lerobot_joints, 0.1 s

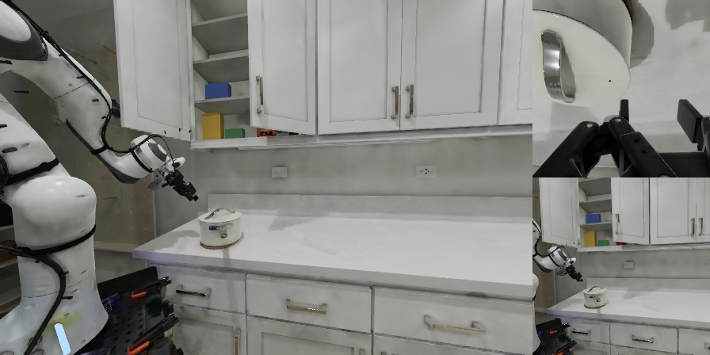R joints 20 -28 22 -160 -38 161 57, 370 290 207, 60 6 -80, -26 96 -12, 46. Camera 153 -599 350, 61 79 -5, 79 -61 -2
{"j1.pos": 20.1, "j2.pos": -27.7, "j3.pos": 22.3, "j4.pos": -160.1, "j5.pos": -37.8, "j6.pos": 160.9, "j7.pos": 57.3, "grip.pos": 53}

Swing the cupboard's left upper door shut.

{"j1.pos": 18.8, "j2.pos": -29.9, "j3.pos": 30.5, "j4.pos": -159.8, "j5.pos": -40.8, "j6.pos": 158.5, "j7.pos": 64.5, "grip.pos": 52}
